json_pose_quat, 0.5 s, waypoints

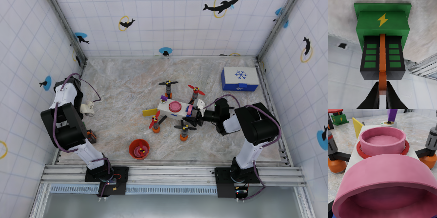R 299 -81 78, 32 91 -27, 94 -33 -1, 74. L 231 493 109, -26 43 -86, -86 -51 0, 7. Camera -172 14 950, 49 2 -87, 1 -100 -2
{"right": {"position": [0.299, -0.081, 0.078], "rotation": [0.352, -0.652, -0.458, -0.491], "gripper": 0.074}, "left": {"position": [0.231, 0.493, 0.109], "rotation": [0.128, -0.840, 0.476, 0.228], "gripper": 0.007}}

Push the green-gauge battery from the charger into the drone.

{"right": {"position": [0.299, -0.078, 0.081], "rotation": [0.362, -0.641, -0.467, -0.490], "gripper": 0.034}, "left": {"position": [0.232, 0.493, 0.108], "rotation": [0.123, -0.842, 0.474, 0.225], "gripper": 0.000}}
